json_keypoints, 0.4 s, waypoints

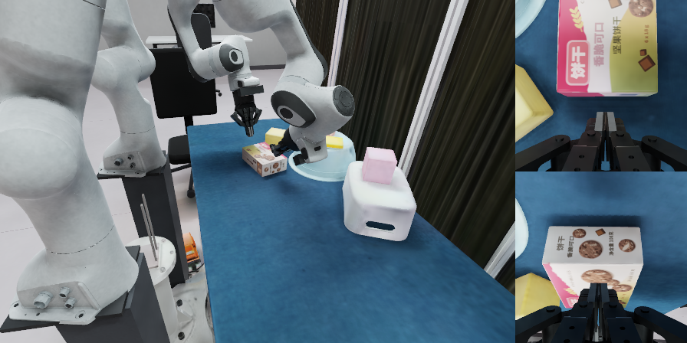R 452 95 96, -25 67 -70, -93 -36 0, 1. L 385 291 87, 13 -32 -94, -93 -36 -1, 1. Camera 256 -666 501, 14 84 -52, 99 -16 1
{"right": {"points": [481.9, 14.8, 180.1, 461.7, 98.5, 95.9, 441.6, 90.9, 95.9]}, "left": {"points": [369.2, 328.8, 200.0, 375.4, 286.7, 87.3, 395.2, 294.3, 87.5]}}

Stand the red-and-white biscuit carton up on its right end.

{"right": {"points": [485.1, 18.3, 174.6, 465.3, 101.4, 89.7, 446.2, 94.3, 89.7]}, "left": {"points": [370.9, 328.8, 197.4, 375.8, 287.0, 84.6, 394.6, 293.9, 84.6]}}
